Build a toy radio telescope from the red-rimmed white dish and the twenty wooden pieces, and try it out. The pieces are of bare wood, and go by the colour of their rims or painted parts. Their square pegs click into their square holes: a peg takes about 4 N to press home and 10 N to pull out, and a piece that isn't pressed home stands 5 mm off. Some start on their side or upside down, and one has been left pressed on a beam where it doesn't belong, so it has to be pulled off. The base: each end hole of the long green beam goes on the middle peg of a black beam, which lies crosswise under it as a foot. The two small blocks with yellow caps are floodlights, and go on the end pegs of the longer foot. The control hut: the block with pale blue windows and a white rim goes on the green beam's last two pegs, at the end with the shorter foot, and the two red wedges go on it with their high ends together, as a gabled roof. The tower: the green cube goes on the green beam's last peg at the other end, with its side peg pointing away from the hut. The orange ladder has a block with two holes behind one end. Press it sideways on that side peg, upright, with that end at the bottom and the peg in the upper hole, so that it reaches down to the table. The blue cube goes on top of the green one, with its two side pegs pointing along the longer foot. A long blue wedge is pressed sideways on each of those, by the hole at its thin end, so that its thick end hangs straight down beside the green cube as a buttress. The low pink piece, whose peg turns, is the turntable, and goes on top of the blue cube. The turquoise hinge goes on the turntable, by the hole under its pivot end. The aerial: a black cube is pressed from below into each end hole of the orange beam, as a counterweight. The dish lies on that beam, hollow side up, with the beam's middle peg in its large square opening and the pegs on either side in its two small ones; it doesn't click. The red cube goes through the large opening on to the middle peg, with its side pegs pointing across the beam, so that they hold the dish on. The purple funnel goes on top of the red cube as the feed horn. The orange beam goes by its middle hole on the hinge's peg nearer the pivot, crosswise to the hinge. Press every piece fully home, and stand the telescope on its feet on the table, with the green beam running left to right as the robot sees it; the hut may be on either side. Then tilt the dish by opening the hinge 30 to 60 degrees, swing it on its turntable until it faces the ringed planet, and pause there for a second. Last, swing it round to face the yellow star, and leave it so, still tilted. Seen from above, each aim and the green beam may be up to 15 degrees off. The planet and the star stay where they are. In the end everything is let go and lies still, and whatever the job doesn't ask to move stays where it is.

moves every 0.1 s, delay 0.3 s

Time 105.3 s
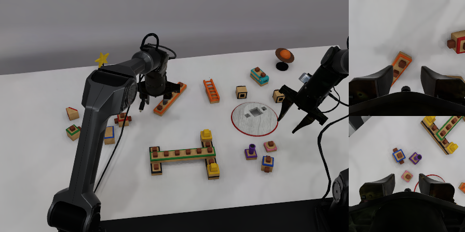C547 R574726457461592492426475562044 L481743497500596526400500502043

L474501522503502499500
L470501526503504499500
L477501519502502499500
L476501517502502500500
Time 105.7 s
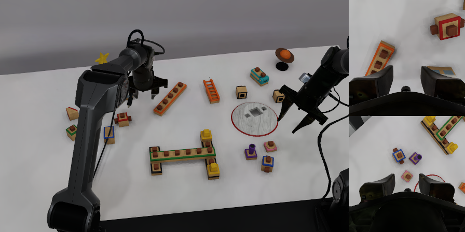C547 R574726457461592492426475562044 L472743504501596529400500505043

L477502516502502500500
L478502516
L479502514501502499500
L483502509
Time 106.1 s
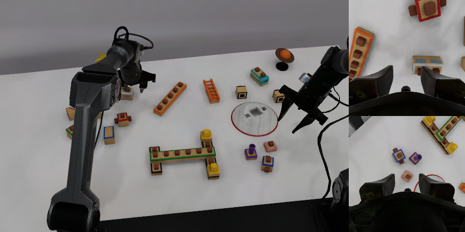C547 R574726457461592492426475562044 L463743511502595532400499507043

L487505507
L492507506
L494508504499501500500
L495508503
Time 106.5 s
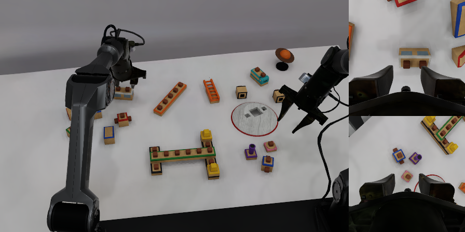C547 R574726457461592492426475562044 L456743515503594534400500509043

L494507503
L494507504500500499500
L494507504
L496506503
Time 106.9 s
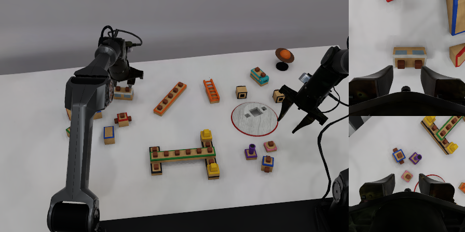C547 R574726457461592492426475562044 L455745517502594534401499510043

L498503502
hold
hold
hold
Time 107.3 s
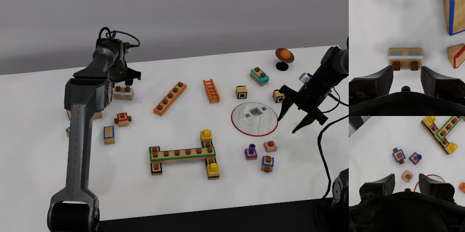C547 R574726457461592492426475562044 L453747518503594534401499510043

L501503502500500499540
L502506503500501499540
L501506502500501499529
L501506500499500499510
L500511502
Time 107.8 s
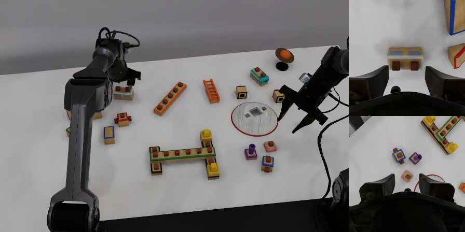C547 R574726457461592492426475562044 L453748518503594534401500510075

L500515503
L500515502
L500514502
L500511504
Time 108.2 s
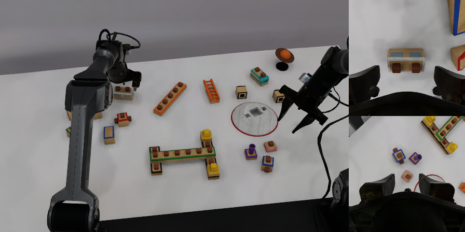C547 R574726457461592492426475562044 L453751519504594533401500511085

L501508505
L500508505
L500506504
L500506505
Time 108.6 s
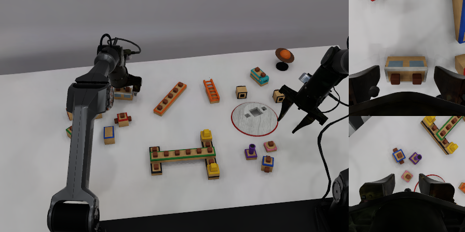C547 R574726457461592492426475562044 L453755518504595532401500511085

L500507505
L500506504
L500503503
L500501503
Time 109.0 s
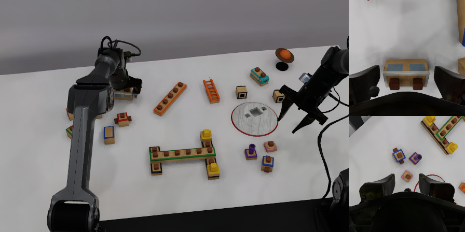C547 R574726457461592492426475562044 L453758519504595532401500511085

L501500503
L500500503
L500500503
L500499502
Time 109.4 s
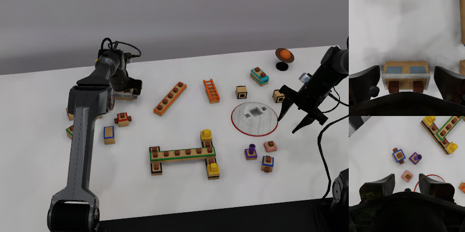C547 R574726457461592492426475562044 L453759519504595532401501511085

hold
hold
hold
hold
L500500500500500500460
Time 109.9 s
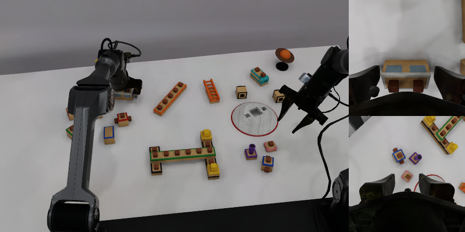C547 R574726457461592492426475562044 L454759520504594533401501511085

L500500500500500500460
L500500500500500500460
L500500500500500500460
L500500500500500500460
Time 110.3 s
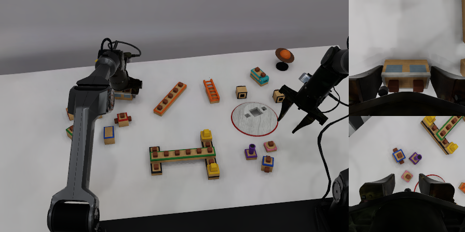C547 R574726457461592492426475562044 L454759520504594533401501511063

L500500500500500500460
L500485500
L500471499
L507458485
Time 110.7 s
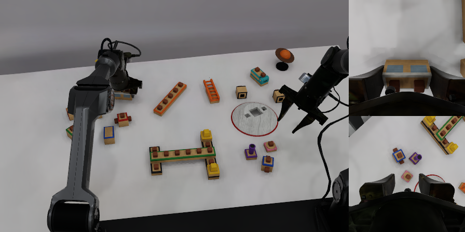C547 R574726457461592492426475562044 L454759520504594533401501511063

L514449472500498500490
L520459463500497500490
L523472463501497500490
L522482463500497501490
L515490474
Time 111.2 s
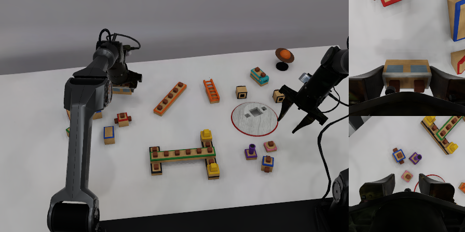C547 R574726457461592492426475562044 L456745513504594533400502508063

L514491474501497501490
L515491470501497500490
L518491464501497500490
L515492474
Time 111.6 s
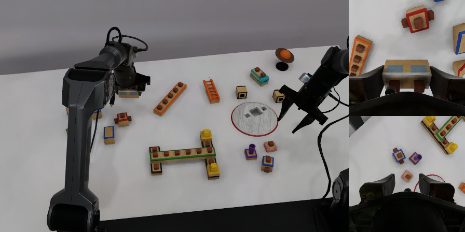C547 R574726457461592492426475562044 L462740503503595532400501506063

L516493474501498500490
L516493470501497501490
L519494463501497501490
L515495473
